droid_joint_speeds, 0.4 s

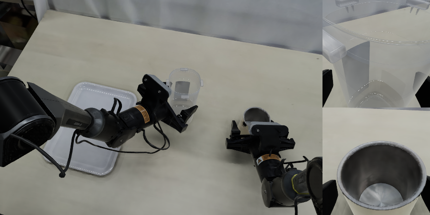R joints 18 123 -35 1 -58 1, 423 -181 45, 87 25 -42, 27 -96 0, 94. L joints -31 121 -51 1 -44 -2, 427 22 90, 78 -50 -37, -54 -84 0, 93. Camera 14 -44 743, 49 14 -86, 27 -96 0

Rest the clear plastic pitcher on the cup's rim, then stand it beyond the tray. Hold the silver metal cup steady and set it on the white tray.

[-0.01, 0.01, 0.00, -0.01, -0.03, 0.02, 0.71, -0.02, 0.01, 0.00, -0.03, 0.00, 0.04, 0.61]
